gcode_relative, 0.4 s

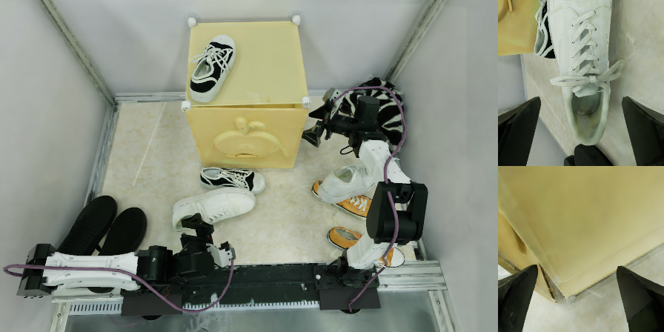R 445 -202 225, 49 84 -22, 86 -51 -2, 86. L 139 142 126, 74 -40 -53, -62 -10 -78, 85. Camera -113 4 996, 47 -1 -88, -3 -100 0

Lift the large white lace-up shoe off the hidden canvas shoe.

T2 G91 G1 X0.0 Y0.1 Z-0.4 A0.2 B0.0 C-0.1 S85.8
